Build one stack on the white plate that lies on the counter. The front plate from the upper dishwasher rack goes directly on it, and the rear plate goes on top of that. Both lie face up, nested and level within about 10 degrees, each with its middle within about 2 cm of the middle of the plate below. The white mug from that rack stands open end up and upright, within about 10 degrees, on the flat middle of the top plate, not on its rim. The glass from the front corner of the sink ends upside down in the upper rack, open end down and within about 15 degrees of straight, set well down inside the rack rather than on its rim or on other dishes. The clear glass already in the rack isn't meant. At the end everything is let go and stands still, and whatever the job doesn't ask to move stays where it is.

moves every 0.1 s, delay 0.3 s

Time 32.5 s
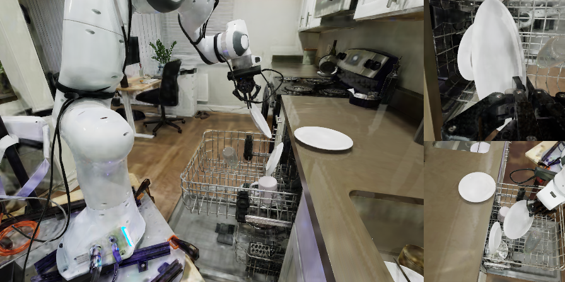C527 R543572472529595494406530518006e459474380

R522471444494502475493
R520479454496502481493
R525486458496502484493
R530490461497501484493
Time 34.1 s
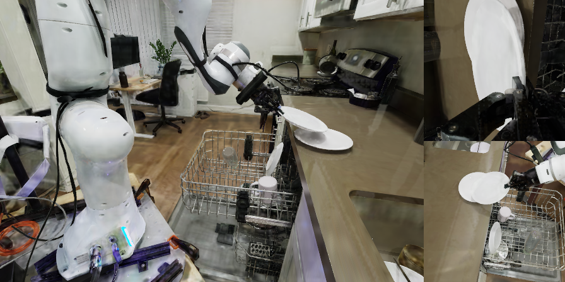C527 R572570436578560482441580513006e455470371

R531498480498501489493
R527495483499501491493
R524494486499501492493
R522492490499500493493
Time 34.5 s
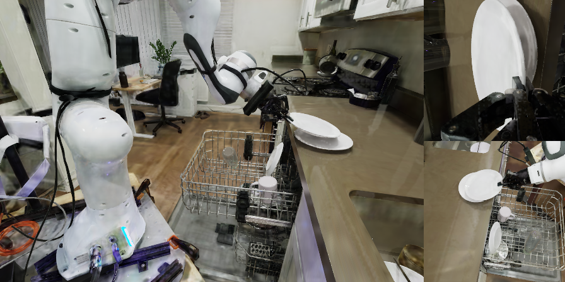C527 R578576429581555481446583512006e459471373

R521491492499500493493
R521490493499500494493
R520489493499500494493
R520488493499500494493
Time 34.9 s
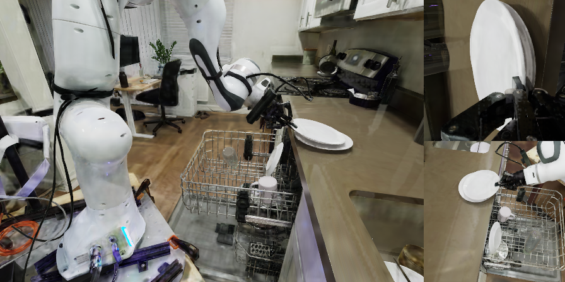C527 R580580426582554481447584512006e462473374

R519490493499501494493
R519492492499501494493
R518492493499501495493
R517491493499501495493
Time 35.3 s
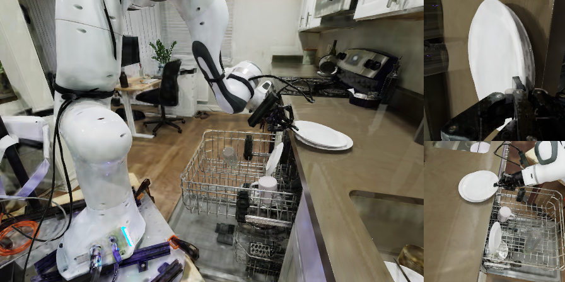C527 R581582425582553481448585511006e463474375

R515489494499501495493
R515488494499501495493
R514488494499501495493
R514488494499501495493
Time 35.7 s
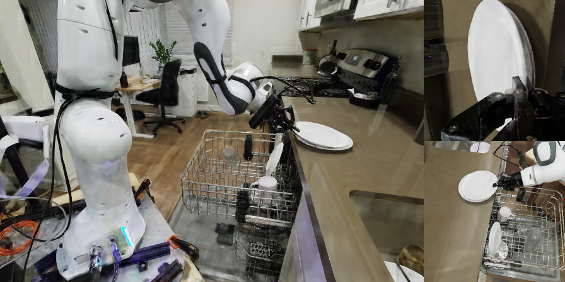C527 R582583425583553481449585512006e464474375

R513488495499500496493
R510488497499500496493
R506489499
R502492501
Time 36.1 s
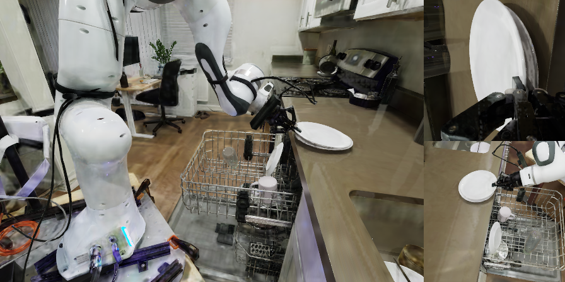C527 R584583424583551480450586511006e464474375

R499495501
R498497500
R497498500
R497498501
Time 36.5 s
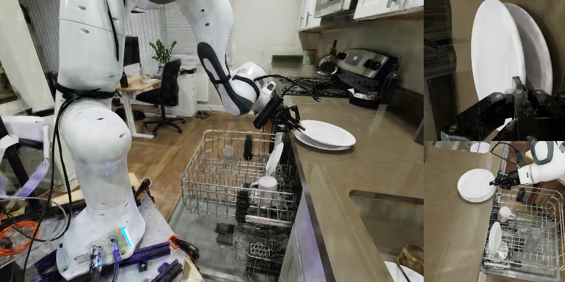C527 R587580423585549480452587511006e465475375

R497499501
R497499500
R497499499
R498499498
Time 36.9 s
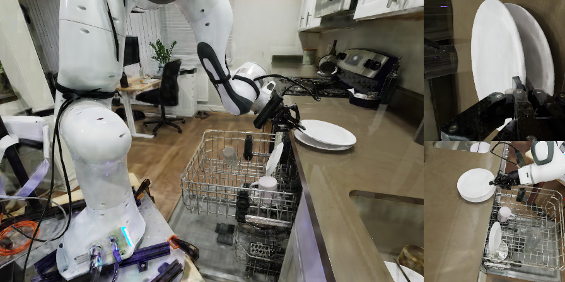C527 R587580424585549480452587511006e465475375

R498499498
R498499498
R498502499
R499505501
R499507501
R499509502
R500511503
R501512503
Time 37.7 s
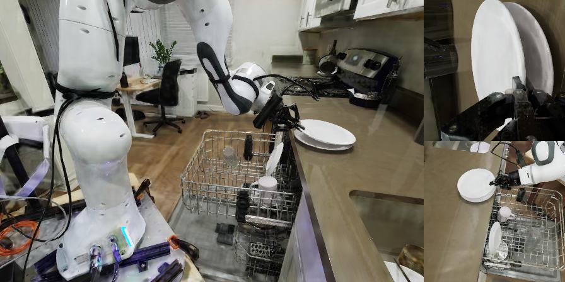C527 R586580424585549480452587511006e464475375

R502514503
R502516503
R503515503
R503515503
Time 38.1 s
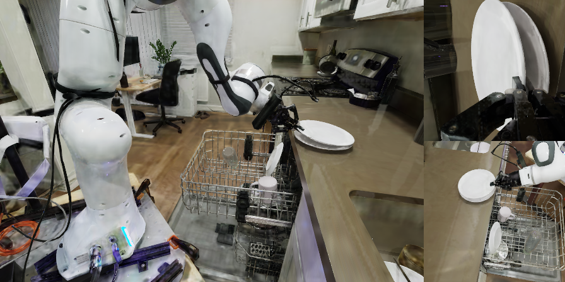C527 R586582424585549480452587511006e465475376

R503515503
R503516503
R503515502
R503515502
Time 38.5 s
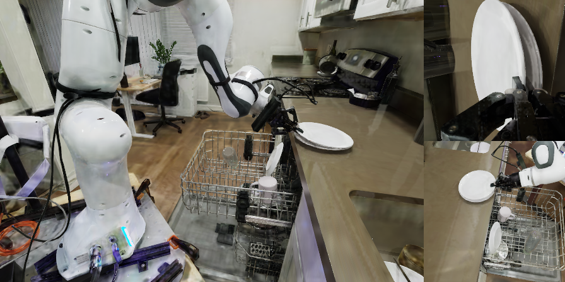C527 R585583424585548480453588511006e465476377

R503514502
R503514502
R503514502
R503514502
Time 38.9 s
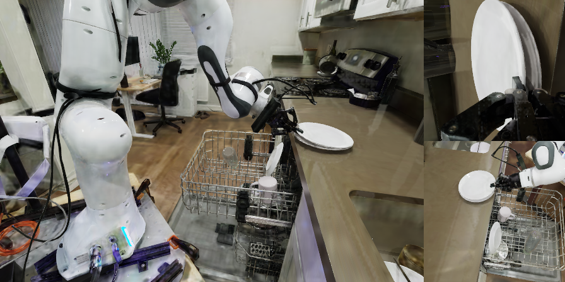C527 R586584424586548480454588511006e466476377

R503514502
R502513502
R501512501
R499512501
R500500500500500500494
R500500500
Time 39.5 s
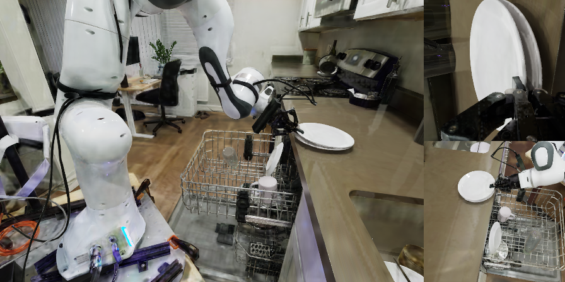C527 R587585425586547480454588510006e466477378

hold
hold
R501496499500500500514
R503493499
R504490499500500500509
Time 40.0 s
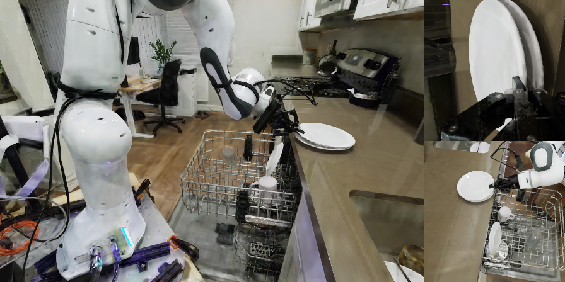C527 R587585425586547480454588511006e467477378

R503491498
R497491498
R494486497
R483480497
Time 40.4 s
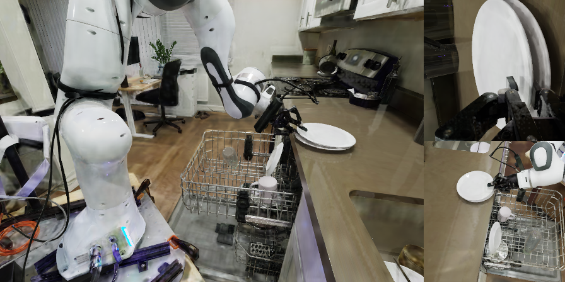C527 R588584425586546480455589511015e467477378

R472475496
R461470498
R453465498
R453469510499500503515
R458474520499500504515
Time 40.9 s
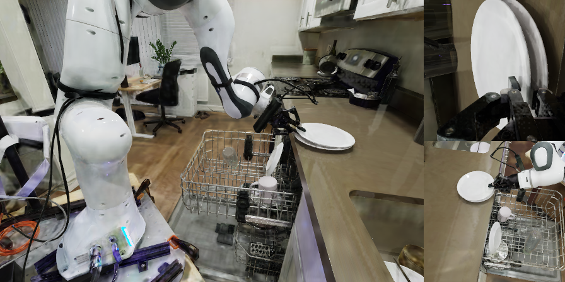C527 R586583426586547480454588512016e465476378

R465478527499500505512
R473487531499500506517
R480494534499501507513
R487498536499501507510
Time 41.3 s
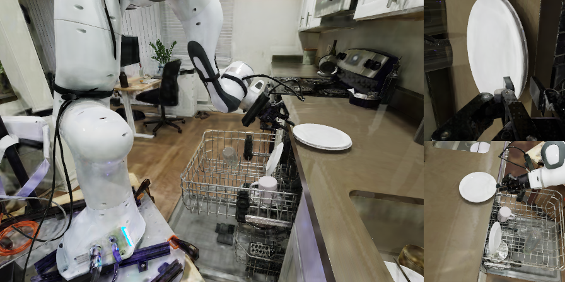C527 R575580433584552482450586514031e461473376

R494506537499501507513
R500513538499500507512
R503517538499500507509
R507520538499500507511
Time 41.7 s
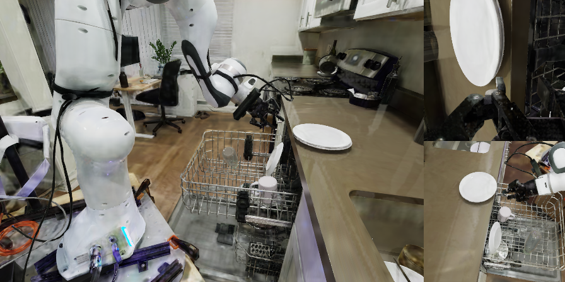C527 R568583444579559483444581516047e461475379

R509522539500499508511
R510523539500499508508
R510514531500499506500
R510514532501498506511
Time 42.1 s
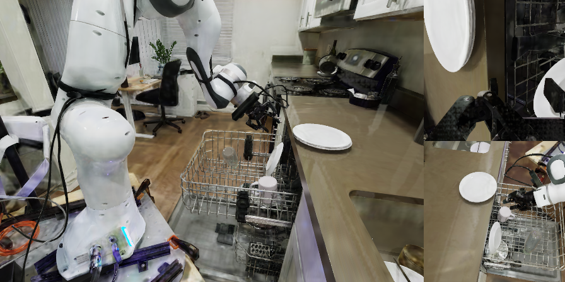C527 R568593454574565483438576518067e466480386

R510515534501498507511
R510516536501498507508
R510511531501498506500
R511510528501498506510
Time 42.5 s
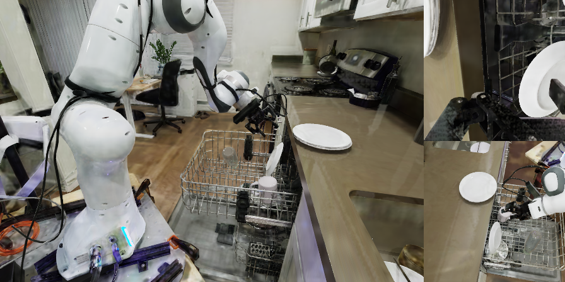C527 R569602462570570483433572519078e471488393

R511506525501498505510
R510503523501498505508
R509500521501498504500
R508498519501498504500
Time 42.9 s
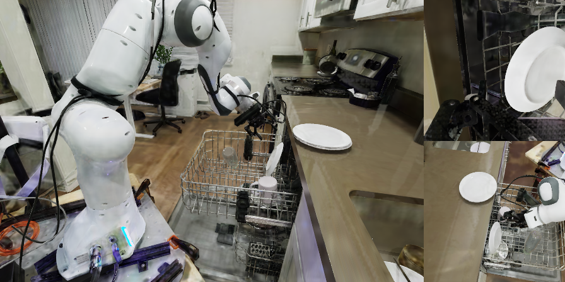C527 R571610469566574483429568520089e475495397

R507495516501498503500
R507493514500497503500
R506492513500497503500
R506492513500497503500
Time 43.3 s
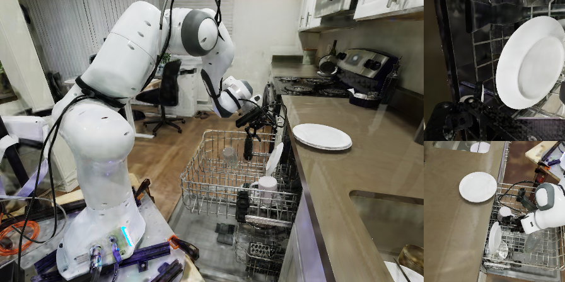C527 R572614473563576484427565522088e478499399

R505491513500498503500
R505490511500498502500
R504487509
R504486506
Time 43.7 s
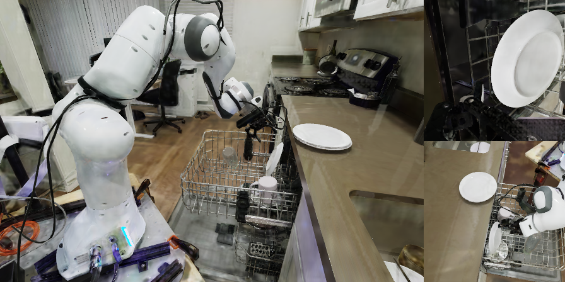C527 R572617475562577485426564522088e479502401

R504484505
R503483504
R503483504
R502485503
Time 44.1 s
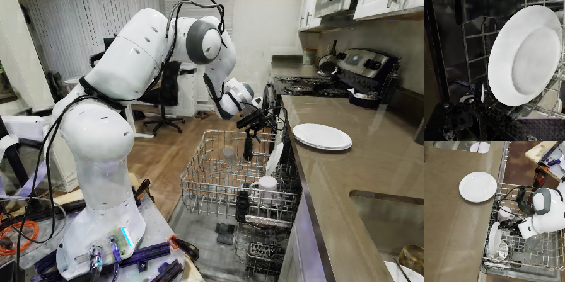C527 R573618477562577485426563522088e480504401

R501488500
R499492498
R498495497
R497498496
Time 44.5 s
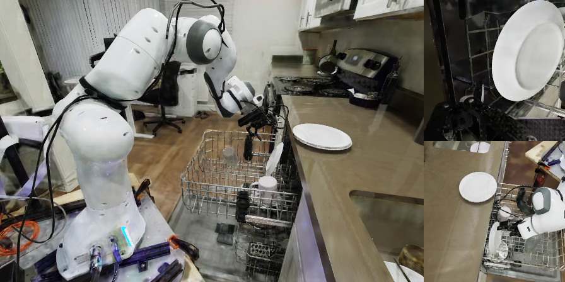C527 R574615478561578486425563521088e480503401

R497500496
R497501496
R497501497
R497500497
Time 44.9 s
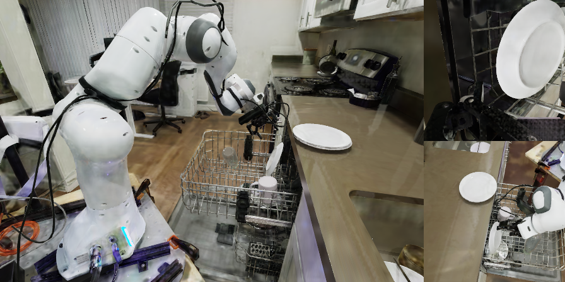C527 R574613478561578486425563520088e480503401

R498499498
hold
hold
hold
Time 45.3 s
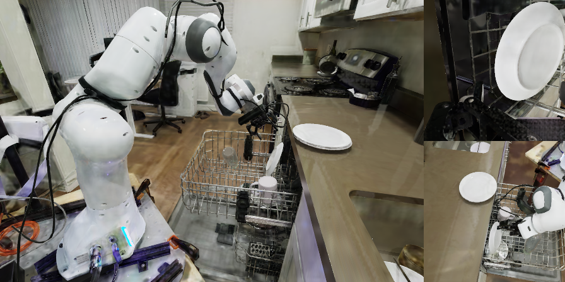C527 R574614478561578486425563520088e480502400

hold
hold
hold
R510512499500500499500
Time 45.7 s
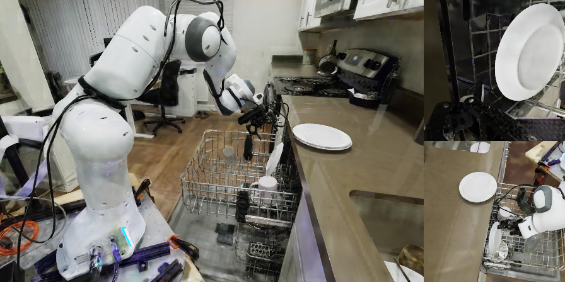C527 R573613477561578485425563520088e480502400

R520524497500500497500
R522527497
R529535499501500496492
R535539504502499495492
R534535508502498495495
R534534510502498495500
R534532511502498495500
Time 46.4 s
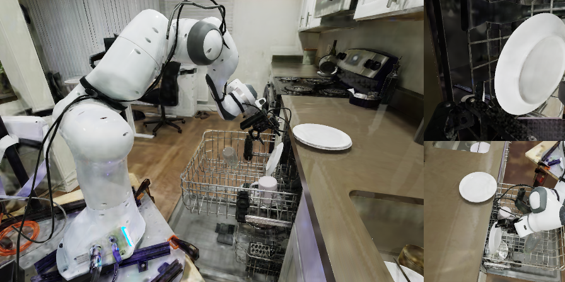C527 R578621472561577483426564520080e482506401

R532529511502498496500
R531528511503498497500
R515518514505497506487
R500509517506497514487
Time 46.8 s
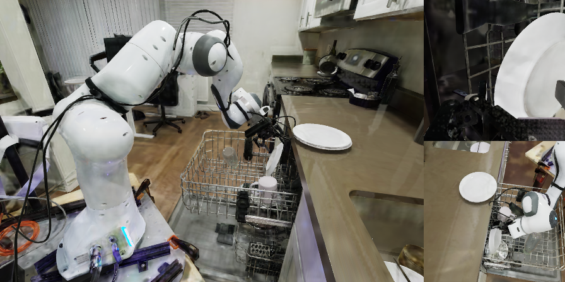C527 R584629471563576482427565520081e485513403

R487501518507497521479
R481495518508497523488
R484497513505497517489
R484498510504497518489
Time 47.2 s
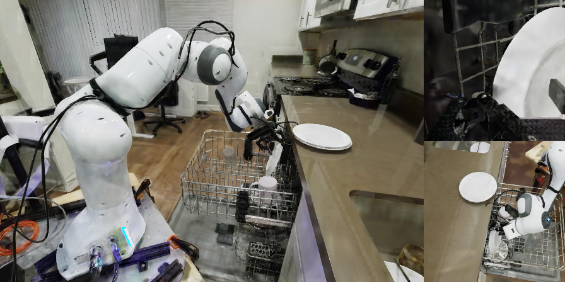C527 R584632473554583485421556523068e489517401

R483499507504498520491
R488500506503498516494
R493499505504498518493
R495500505505498520493
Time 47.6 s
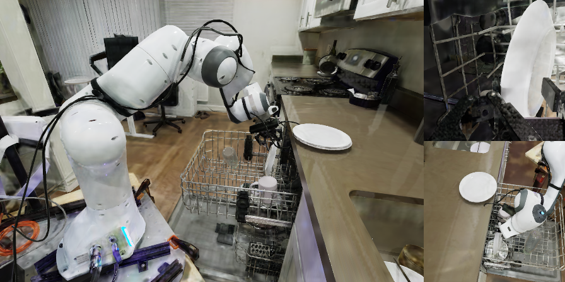C527 R578631476536593491411537525047e492515396

R499501505504498516493
R502503506505498515492
R502506507505499516493
R501507508505499516493
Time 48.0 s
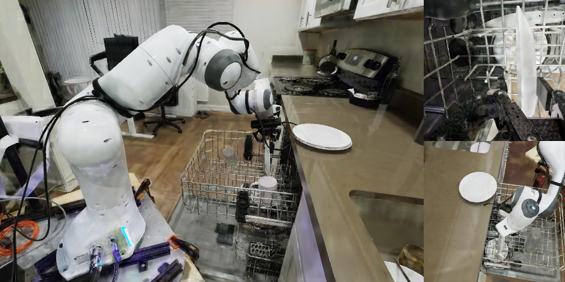C527 R573629476518598495405519525040e495516392

R502507509505499517493
R502507508506499519493
R503507508506499518493
R507508507505500512500
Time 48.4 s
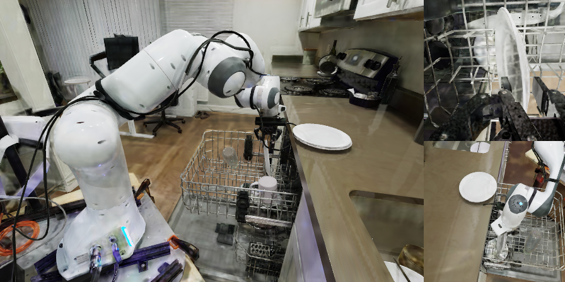C527 R570628477503600498403503525033e498519390

R510509506504500506500
R510509505503500503500
R509508504
R509506503
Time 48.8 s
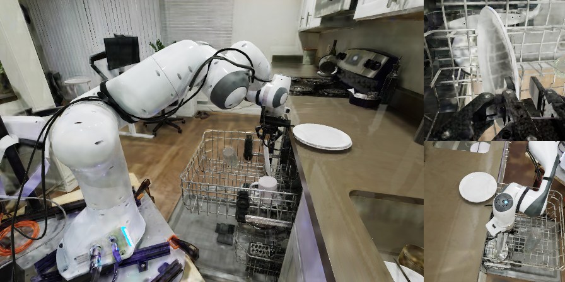C527 R568628478489599501404489524026e500525390

R510506502
R510505502
R510502502
R509500501
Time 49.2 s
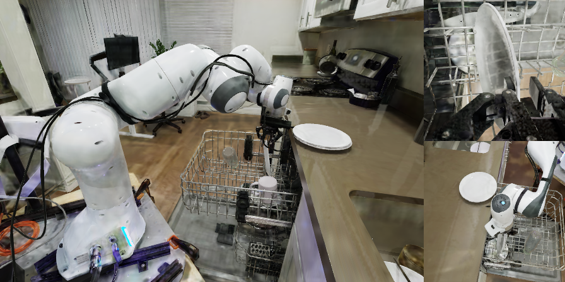C527 R568629478487599502404486523026e500527391

R509500499
R509500498
R509500498
R509500498
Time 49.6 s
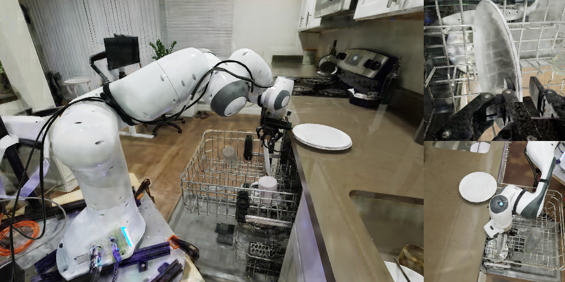C527 R568630480485599503404485524026e500529391

R509500498500500498474
R509501497500500498474
R509501497500500498477
R509501497500500498486
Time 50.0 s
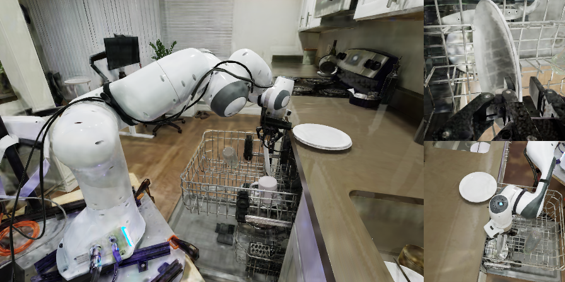C527 R568629480485599503404485524023e500529391

R509501496500500497491
R509501496500500497491
R509501496500500497491
R509501496
